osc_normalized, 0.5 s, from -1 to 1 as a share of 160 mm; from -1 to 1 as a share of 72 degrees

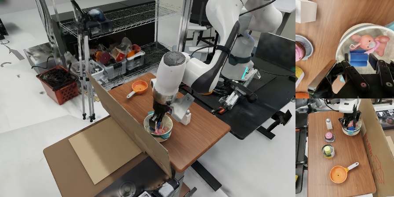R 649 82 36, 6 -13 -99, 90 44 0, 52. Camera 984 508 655, -42 -63 -66, -83 56 0

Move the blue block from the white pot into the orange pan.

[0.002, 0.001, -0.006, 0.000, 0.000, 0.000, -0.18]
